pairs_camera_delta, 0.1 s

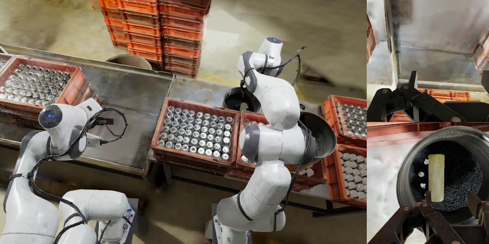R 366 -144 1126, -5 60 80, -96 -26 13, 53. L -376 -3 918, 2 4 100, -100 -7 3, 88. Camera 1192, 1 -49 -87

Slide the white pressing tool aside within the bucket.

R: position x=+3 y=+15 z=+32 rotation rx=+0.5 ry=+0.1 rz=+0.0 grip=-1
